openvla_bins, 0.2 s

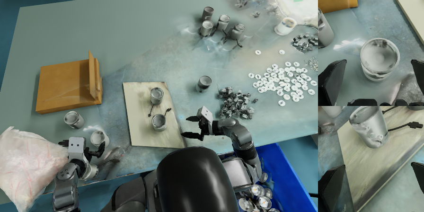R 113 85 661, -85 6 52, 37 -63 68, 80. L -257 141 617, 10 -44 89, 99 11 -6, 80. Camera 712, 0 -41 -91

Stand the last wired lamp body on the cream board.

128 128 128 128 128 128 254 123 153 105 140 123 115 254
